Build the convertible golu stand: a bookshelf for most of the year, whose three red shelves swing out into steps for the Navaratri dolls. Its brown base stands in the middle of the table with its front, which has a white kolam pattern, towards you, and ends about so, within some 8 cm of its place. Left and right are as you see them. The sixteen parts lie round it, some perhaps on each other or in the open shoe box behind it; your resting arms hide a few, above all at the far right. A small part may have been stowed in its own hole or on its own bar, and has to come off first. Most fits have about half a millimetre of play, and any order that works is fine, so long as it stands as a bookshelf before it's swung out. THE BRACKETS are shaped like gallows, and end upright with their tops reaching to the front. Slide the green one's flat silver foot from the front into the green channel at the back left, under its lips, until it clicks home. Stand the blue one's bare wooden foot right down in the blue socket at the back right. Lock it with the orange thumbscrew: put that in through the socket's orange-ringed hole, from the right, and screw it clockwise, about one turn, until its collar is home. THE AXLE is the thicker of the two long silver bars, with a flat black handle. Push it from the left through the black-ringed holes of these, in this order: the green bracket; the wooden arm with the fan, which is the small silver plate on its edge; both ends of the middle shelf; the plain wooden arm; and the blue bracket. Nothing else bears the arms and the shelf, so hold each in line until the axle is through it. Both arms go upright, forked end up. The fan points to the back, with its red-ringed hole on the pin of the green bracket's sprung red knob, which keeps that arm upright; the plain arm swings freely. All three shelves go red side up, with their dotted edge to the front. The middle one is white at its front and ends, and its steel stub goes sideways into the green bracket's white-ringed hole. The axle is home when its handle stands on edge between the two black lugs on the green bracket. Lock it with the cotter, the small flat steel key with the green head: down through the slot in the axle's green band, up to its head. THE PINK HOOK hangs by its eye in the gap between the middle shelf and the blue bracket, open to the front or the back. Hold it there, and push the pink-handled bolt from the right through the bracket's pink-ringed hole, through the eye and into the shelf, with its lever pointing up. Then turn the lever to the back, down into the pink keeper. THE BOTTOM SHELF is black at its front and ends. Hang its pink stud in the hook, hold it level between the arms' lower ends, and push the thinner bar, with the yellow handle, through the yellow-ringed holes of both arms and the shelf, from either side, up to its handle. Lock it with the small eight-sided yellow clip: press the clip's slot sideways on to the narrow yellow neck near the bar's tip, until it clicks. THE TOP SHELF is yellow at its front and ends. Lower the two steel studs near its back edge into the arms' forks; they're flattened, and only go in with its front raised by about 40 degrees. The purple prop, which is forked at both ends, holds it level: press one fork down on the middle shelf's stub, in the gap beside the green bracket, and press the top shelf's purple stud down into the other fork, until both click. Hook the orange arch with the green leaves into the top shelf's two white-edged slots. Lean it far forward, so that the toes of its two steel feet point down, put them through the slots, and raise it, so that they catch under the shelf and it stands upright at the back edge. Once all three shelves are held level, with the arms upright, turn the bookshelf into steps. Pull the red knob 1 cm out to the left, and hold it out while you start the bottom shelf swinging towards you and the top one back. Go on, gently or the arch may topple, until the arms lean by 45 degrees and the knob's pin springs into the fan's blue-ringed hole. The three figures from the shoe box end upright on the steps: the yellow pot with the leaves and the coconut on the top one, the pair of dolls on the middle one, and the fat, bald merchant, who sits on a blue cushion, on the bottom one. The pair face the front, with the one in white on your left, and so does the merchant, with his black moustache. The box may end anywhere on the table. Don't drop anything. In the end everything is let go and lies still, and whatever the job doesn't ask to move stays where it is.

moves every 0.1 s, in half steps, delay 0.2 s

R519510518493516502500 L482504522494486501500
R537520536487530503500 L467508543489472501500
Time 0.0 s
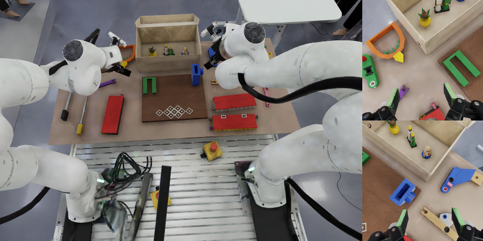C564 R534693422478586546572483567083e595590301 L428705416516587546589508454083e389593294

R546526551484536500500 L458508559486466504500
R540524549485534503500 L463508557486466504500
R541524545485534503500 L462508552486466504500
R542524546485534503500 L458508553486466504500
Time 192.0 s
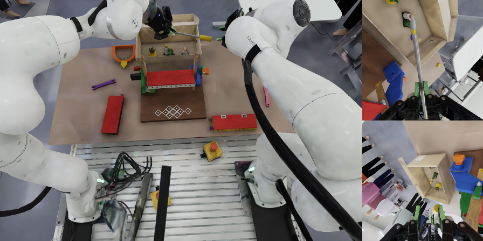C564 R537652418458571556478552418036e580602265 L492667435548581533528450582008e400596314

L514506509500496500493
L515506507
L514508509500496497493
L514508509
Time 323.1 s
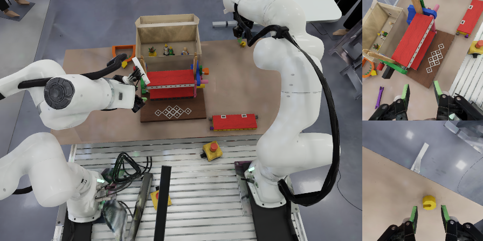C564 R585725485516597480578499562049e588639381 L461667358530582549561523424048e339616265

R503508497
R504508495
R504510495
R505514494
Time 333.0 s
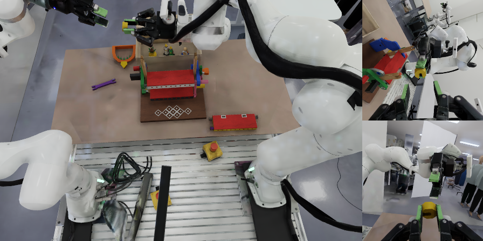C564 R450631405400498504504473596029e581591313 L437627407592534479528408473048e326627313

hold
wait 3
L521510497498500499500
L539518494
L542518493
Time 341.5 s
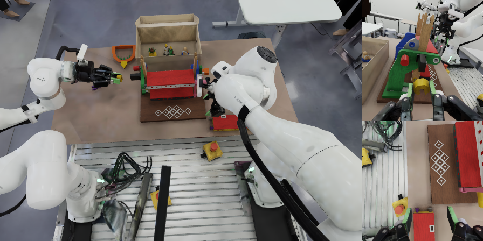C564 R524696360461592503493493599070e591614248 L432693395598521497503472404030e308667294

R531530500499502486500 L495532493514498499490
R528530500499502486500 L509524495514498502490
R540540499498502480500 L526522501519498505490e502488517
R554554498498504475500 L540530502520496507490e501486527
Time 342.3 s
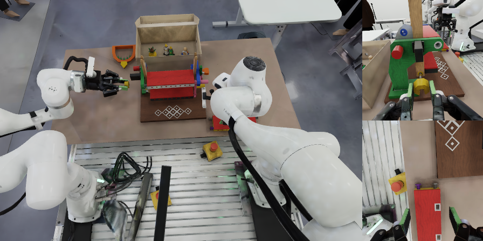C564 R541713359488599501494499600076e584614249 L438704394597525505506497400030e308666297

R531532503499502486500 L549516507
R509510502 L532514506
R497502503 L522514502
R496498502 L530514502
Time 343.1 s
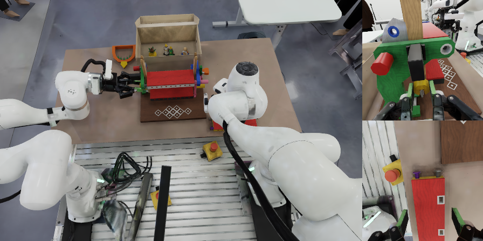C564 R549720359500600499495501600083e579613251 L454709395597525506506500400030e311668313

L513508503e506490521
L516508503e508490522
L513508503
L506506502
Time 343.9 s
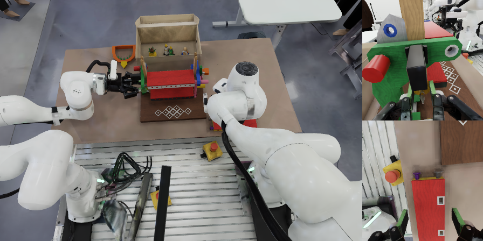C564 R548720359499600499495501600083e578615250 L459710395597525506507500400030e312667318

L497504500
hold
hold
hold
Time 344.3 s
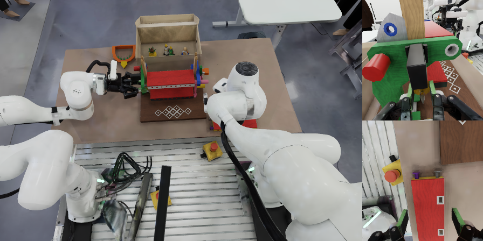C564 R549720359500600499496501600083e577615249 L458710395596525506507500400030e312667318

hold
L500506500
L500512500
L500512500
L502510501
L503510503
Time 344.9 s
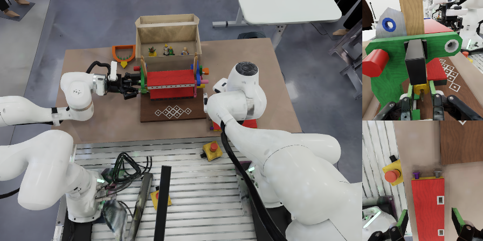C564 R548720359500600499495501600083e577615249 L458712395596526506507499400030e312667318

L503510503501500498490
L504510501
L504512501
L503510500
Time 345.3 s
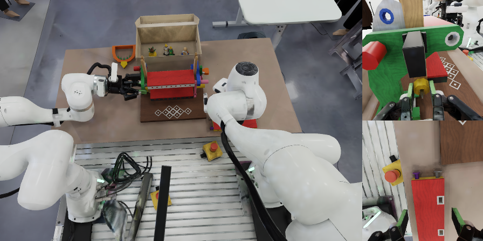C564 R548720359500600499495501600083e577615249 L458714395596526506506500400030e312668318

L502514501
L502516501
L504514501
L503512500
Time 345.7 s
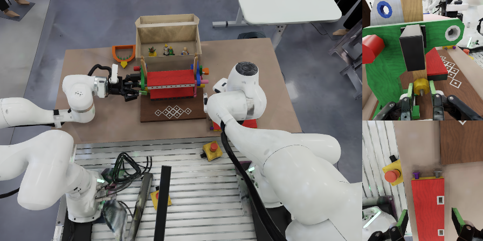C564 R548720359500600499495501600083e577615249 L458716395597525506507500400030e312669318

L500512500
L500510500
L500512500
L500512500
L500512500
L500510500
L500510500
L500506500
L501500498
L501500498500500500514
L501500498500500500510
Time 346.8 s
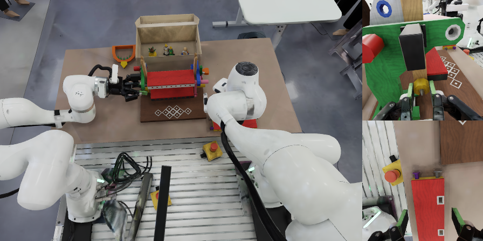C564 R548720359500600499495501600083e577615249 L458716395597525506507500400030e312670319

L500500500500500500510
hold
hold
hold
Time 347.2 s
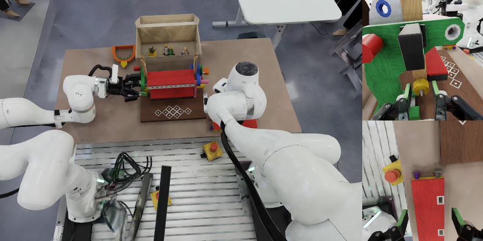C564 R548720359500600499495501600083e577615249 L458716395597525506507500400040e312670318

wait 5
R502528501 L471492497
R503554500 L443486497
R503546503 L450488495
R500534503 L453496497496498515500
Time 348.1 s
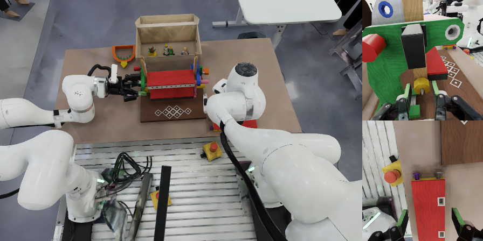C564 R548723358500600499495501600083e576614251 L456715396597525507507500400040e312669317

R497536500e481486523 L460502511494496529500
R501546498e477482533 L449502520492494540500
R505538504 L450504516491494539500
R499516504 L456508513491494536500
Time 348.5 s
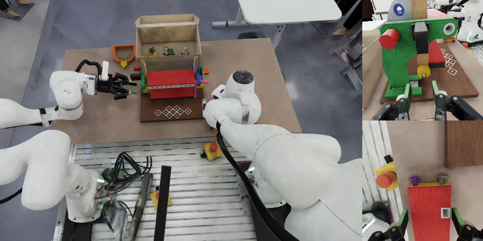C564 R549732358500600499495501600083e574609257 L445714397593537508510499400040e311658308

R499506502 L459506515491494536500
R500498500501500498460 L456504518489494538500
R501498498501500498460 L455506517489492538500
R503498500501500498460 L456506515491494536500
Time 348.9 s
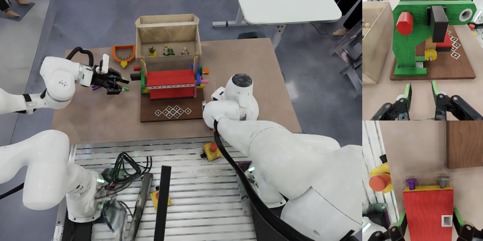C564 R549735359500600499495501600082e571607261 L435716401579560509515495401040e320634307

R503500497500500500460e492514485 L456506515492494538500
R503500500500500500460e489514485 L456504515491494536500
R503500500500500500460 L455504517491492539500
L456504515491494536500
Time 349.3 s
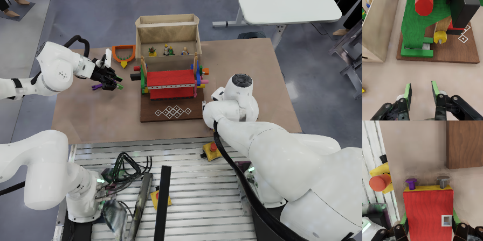C564 R549735359500600499495501600073e571608260 L425717404560580508522494403040e333617306

L455506517492494538500e576450509
L456506518491494536500
Re491512489 L456504518492492538500
Re489514488 L456504518491494539500
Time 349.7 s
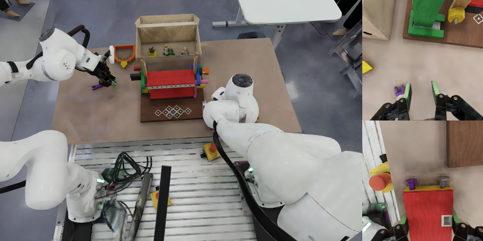C564 R549735359500600499496501600073e570609259 L415718408537593505528494404040e349605307

L457504517491494539500
L460504516490494534500
L470502514494496526500
L475502511495496522500
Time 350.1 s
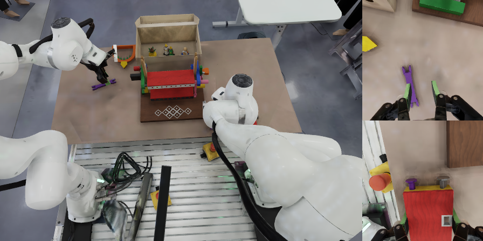C564 R549735359500600500495500600073e569611258 L406719411510599500534497406040e365598310

L488502505497498513500
Re489514488 L492502506497498510500
Re487518487 L493502505497498510500
L486502507497498513500
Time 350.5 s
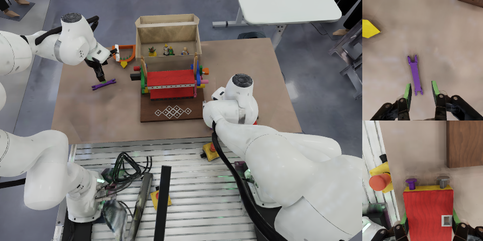C564 R549735359500600499496501600073e568611258 L401719413497600497537499407040e377596313

L492500506498500512500
L491502505497498510500
L489502504497498510500
L496500505496500507500
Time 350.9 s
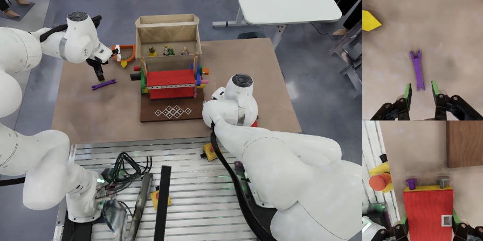C564 R549735359500600499495501600073e567613256 L398720414488599495539500408040e384596315

Re492512491 L503500503
Re492512491
hold
L506502499
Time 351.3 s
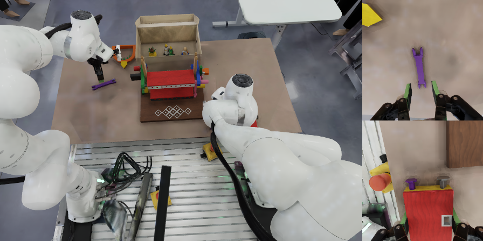C564 R549735359500600499496501600073e567613256 L396720415484599494540500408040e392596315

L506502499
Le496500499
Le493500499
hold
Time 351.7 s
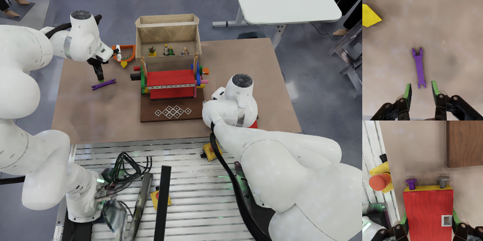C564 R549735359500600499496501600073e566614255 L397720415485599493539500408040e392596315

hold
L504498498
hold
hold
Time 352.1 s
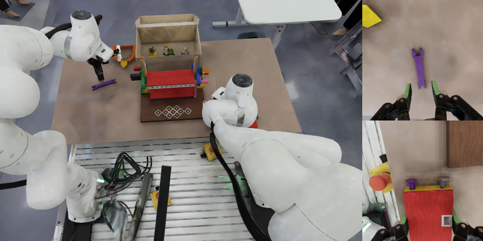C564 R549735359500600499495501600073e566614255 L397720415485599493539500408040e392596316

hold
hold
hold
hold
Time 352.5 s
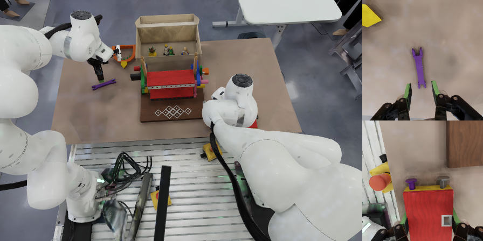C564 R549735359500600499495501600073e566614255 L397720415485599493539500408040e392596315

hold
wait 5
R499472502 L496518499
R499448502 L493530499
R497440500 L492538501
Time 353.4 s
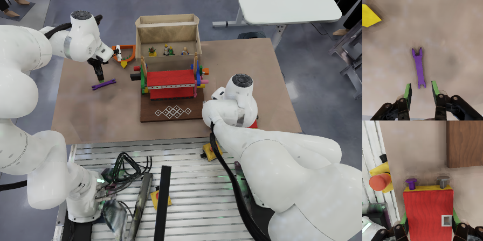C564 R549735359500600499495501600073e566615254 L397720415485599493539500408040e392596316

R498458496 L495528503503498500500
R501482498 L496524502
R500494500 L493524502
L494524501
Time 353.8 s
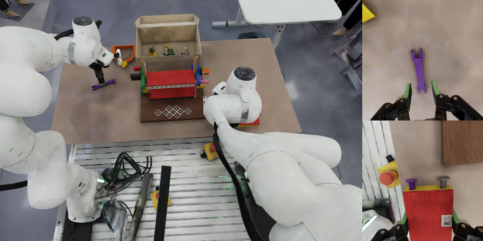C564 R549725359500600500495500600073e569620248 L395726414485599494540500408040e398597318

Re492510494 L497520503
Re491514492 L499512502
L496512502
L496514502
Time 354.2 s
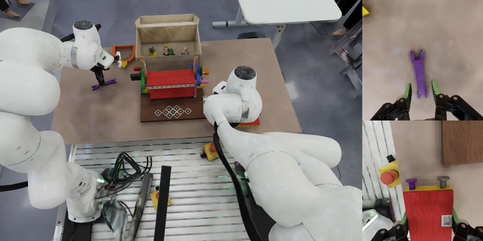C564 R549725359500600499496501600073e569620248 L395730414485599494540500408040e402598319

L496518502
L497516503
L500510503500500500460
Re494510495 L497504503500500500460
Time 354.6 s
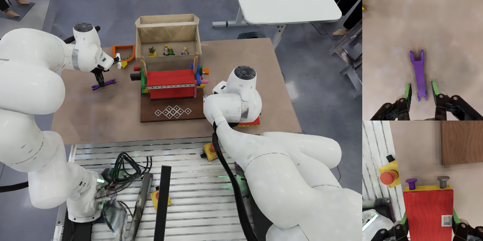C564 R549725359500600499496501600073e568622247 L394732414485599494540500408040e404599320

Re494510495 L497500503500500500463
L500500503500500500472
L499500502500502500481
L499500502500502500485
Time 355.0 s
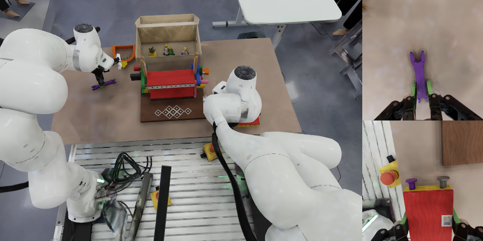C564 R548725359500600499495501600073e567622247 L394733414485599494540500409018e405599321

L499502502500500500485
L499502502500500500485
hold
hold
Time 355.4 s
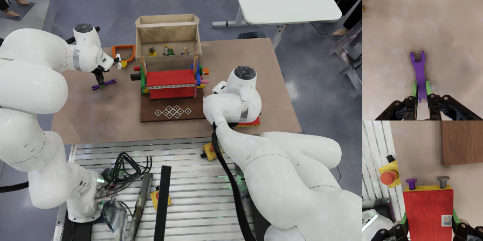C564 R549725359500600499495501600073e567622247 L394733414485599493540500408015e405599321

hold
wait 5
R483464499488494508490 L503478497501500498490
R465428495476488516490 L505456494501500496490
R457404498468486523490 L509436489501500493490
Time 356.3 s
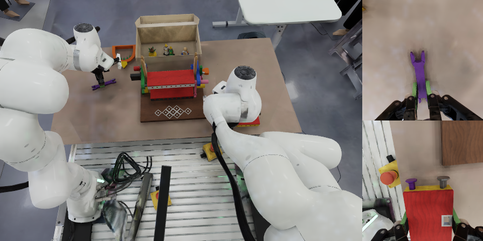C564 R548724358499600498495502600073e567622248 L394733414485599494540500408015e403599320

R462412499469486521490 L505436488501500493490
R464426496472486518490 L510454488502502491490
R465430495476488516490e523444560 L517466486502502488490
R474446497481490513490e525454552 L514480486502502488490
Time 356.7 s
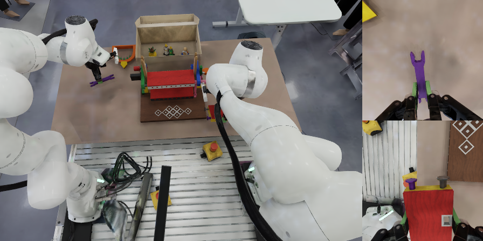C564 R540707358485596478483520597073e565613257 L395722413490599495539499408015e387596314

R478446498481490513490 L514476486503502490490
R474440494478490513490 L514472483503502487490
R474442497480492512490 L513474485503502487490
R470430501476490514490 L520458475505504478490e427514450
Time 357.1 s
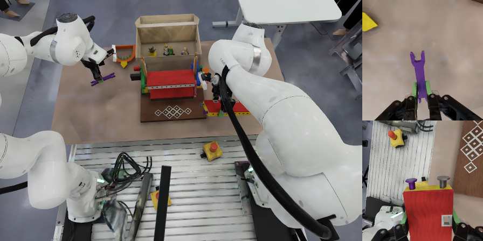C564 R533695356477590463473531591073e569604268 L399717410498600497537498407015e373596309

R463418495472488515490 L538442464507506470490e410524433
R453394497471490510490 L547428456509506461490
R453394500473494501490e534470572 L538432454508506462490
R449398496481498489490e527478561 L544434456509506464490
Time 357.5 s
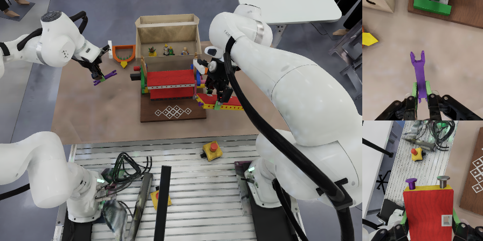C564 R526679355471579446462543582073e572597280 L405707405517599501534495406015e357600299

R448400500484502482490 L546432458509506464490
R442416519489506473490 L543432458508508462490
R432432537491506464490 L543434458508508462490
R444468545495504472490 L540438461507506467490
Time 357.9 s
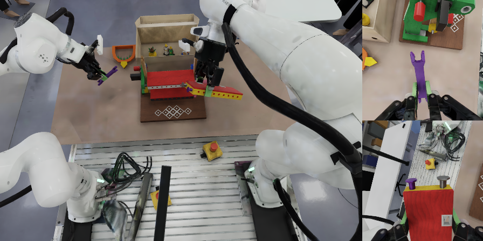C564 R515658355478573436466556576073e576593293 L415693397543590506528493404015e339610285

R464486537498502480490 L536442463507506470490
R485502524500502487490 L526458472506504477490
R475502521502502486490 L530458473506504474490
R472500531501504483490 L536454473506504471490
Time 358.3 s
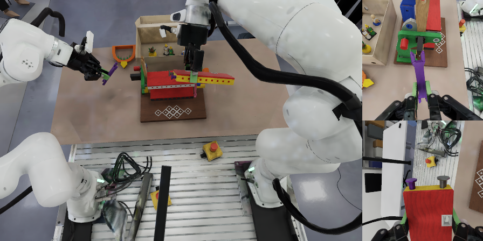C564 R505651362489574434479563575073e578592310 L423681390563578508522493403015e328623277

R476502529500502487490 L532458474505504475490
R472502531501500490490 L538468480506506474490
R466504537503502487490 L554470482508506468490
R456504544503502484490 L574478486509508461490
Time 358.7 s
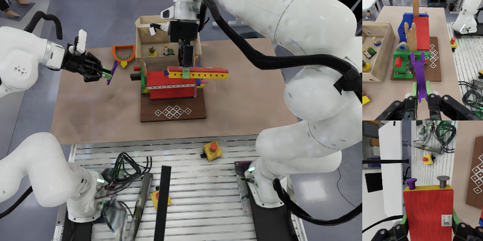C564 R500651366495576435486564575073e579593323 L429673385575565509518493402015e322633274

R457504545499502486490 L575494492509506464490
R476502529499502492490 L550500500505504475490
R469500531501502493490 L544500500504504480490
R460502542502502494490 L541502503505504481490
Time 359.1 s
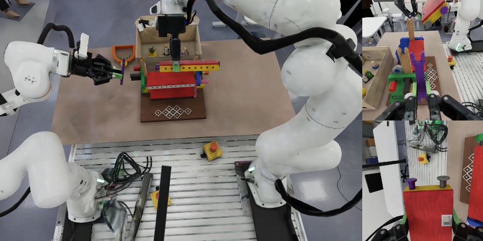C564 R493652374501576435492564576073e579599340 L442670383589545509512495401015e315643280

R441508555499500494490 L558506502505504475490
R463510542 L546502502503504481490
R476502529 L541500503504504483490
R482496519 L536502504505504481490
